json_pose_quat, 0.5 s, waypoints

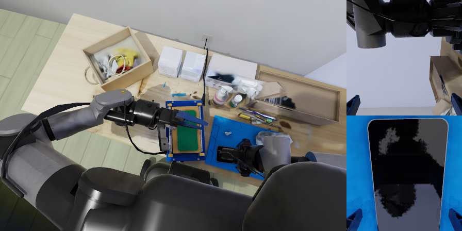R 184 -162 32, -1 0 -100, 99 13 -1, 85. L 237 57 233, 1 -100 0, 1 0 -100, 89. Camera 127 127 769, 21 5 -98, 27 -96 1
{"right": {"position": [0.184, -0.162, 0.032], "rotation": [0.003, -0.659, -0.752, 0.001], "gripper": 0.085}, "left": {"position": [0.237, 0.057, 0.233], "rotation": [0.005, -0.001, 0.707, -0.707], "gripper": 0.089}}

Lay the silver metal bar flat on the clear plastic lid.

{"right": {"position": [0.187, -0.163, 0.064], "rotation": [0.000, -0.659, -0.752, -0.002], "gripper": 0.086}, "left": {"rotation": [0.005, -0.002, 0.707, -0.707], "gripper": 0.090}}
